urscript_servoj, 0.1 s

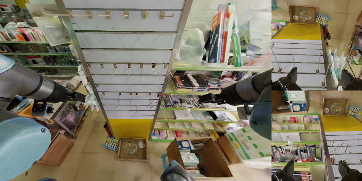R joints 44 -128 110 -95 -71 -40, 368 -341 278, 48 -3 -88, 4 100 -1, 87. L joints 73 -126 112 -104 -82 -16, 378 337 269, 48 1 -88, -2 100 0, 88. Camera 75 27 615, 74 0 -67, 0 -100 1
servoj([0.7719, -2.2320, 1.9263, -1.6639, -1.2465, -0.6920]) # right
rq_move(1) # right
servoj([1.2678, -2.1990, 1.9597, -1.8170, -1.4253, -0.2735]) # left
rq_move(0) # left

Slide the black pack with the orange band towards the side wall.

servoj([0.7715, -2.2321, 1.9427, -1.6929, -1.2392, -0.6654]) # right
rq_move(29) # right
